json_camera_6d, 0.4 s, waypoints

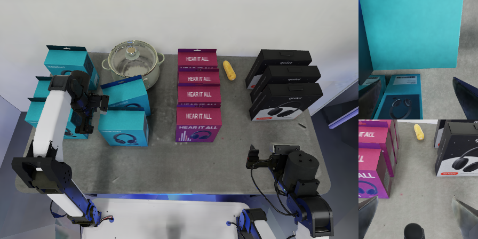R 274 90 669, -2 -44 90, 100 2 3, 88. L -337 4 828, -4 43 90, 0 90 -43, 87. Camera 945, 4 -44 -90
{"right": {"position": [0.274, 0.090, 0.669], "rotation": [0.032, -0.898, -0.438, 0.999, 0.019, 0.034], "gripper": 0.088}, "left": {"position": [-0.337, 0.004, 0.828], "rotation": [0.999, 0.017, 0.039, 0.002, 0.901, -0.435], "gripper": 0.087}}

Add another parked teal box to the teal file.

{"right": {"position": [0.274, 0.090, 0.669], "rotation": [0.032, -0.898, -0.438, 0.999, 0.019, 0.034], "gripper": 0.088}, "left": {"position": [-0.247, 0.006, 0.836], "rotation": [0.999, 0.008, 0.044, 0.012, 0.902, -0.431], "gripper": 0.088}}
